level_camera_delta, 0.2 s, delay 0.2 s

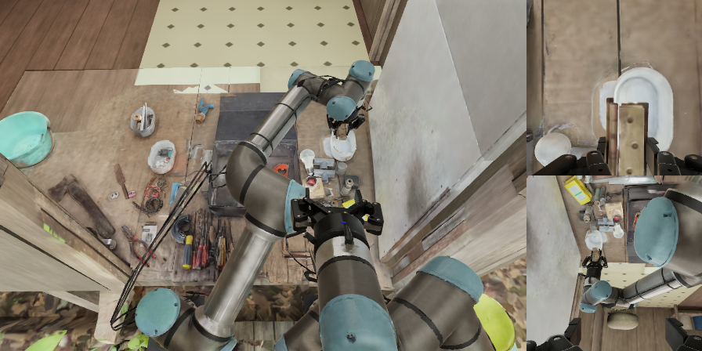R 124 520 291, 10 50 86, -100 5 8, 87. L 293 949 805, 0 100 6, 100 1 -2, 43. Camera 1086, -1 84 54, 100 1 0

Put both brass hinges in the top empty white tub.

L533587516500500500459
